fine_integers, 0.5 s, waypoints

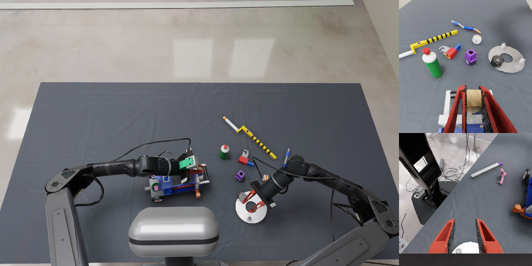R 258 -227 226, -42 61 -67, 85 52 -6, 32. L 416 -60 180, 12 -85 -51, -99 -13 -1, 14. Camera 65 -30 1208, 45 -3 -89, -3 -100 2
25844,-22671,22565,-11759,-20359,-4519,3163,41634,-5984,17984,17142,-15077,9820,1378

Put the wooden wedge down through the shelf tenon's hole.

25853,-22672,22574,-11780,-20349,-4537,3228,41699,-5726,17712,17150,-15011,9854,0
